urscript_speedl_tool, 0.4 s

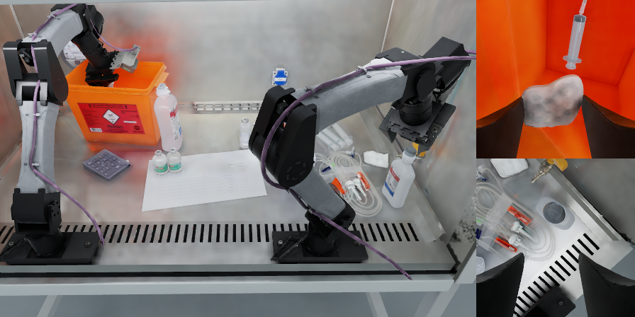R 374 461 602, 46 76 46, 71 0 -70, 58. L -422 514 982, 23 93 28, -5 30 -95, 59. Camera 681, 0 64 76, 100 1 0

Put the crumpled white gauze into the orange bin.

speedl(in_tool([0.000, 0.000, 0.000, 0.00, 0.00, 0.00]), a=5) # right
rq_move(84) # right
speedl(in_tool([-0.058, 0.038, 0.090, -0.13, -0.11, 0.00]), a=5) # left
rq_move(101) # left
